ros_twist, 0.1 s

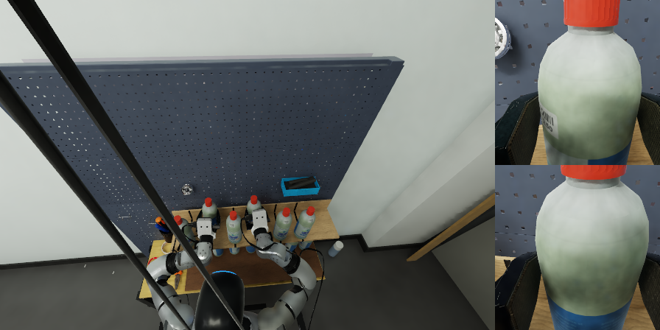R 379 -81 452, 97 21 -14, 21 -98 3, 57. L 356 99 460, 100 6 3, 6 -100 -3, 58. Camera -41 -61 1145, 70 2 -72, 4 -100 1

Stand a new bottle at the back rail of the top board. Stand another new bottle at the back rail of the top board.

right_twist: {linear: {x: -0.004, y: 0.005, z: 0.000}, angular: {x: 0.00, y: 0.00, z: 0.00}}
right_gripper: {position: 0.016}
left_twist: {linear: {x: 0.002, y: 0.002, z: -0.003}, angular: {x: 0.02, y: 0.01, z: 0.02}}
left_gripper: {position: 0.017}
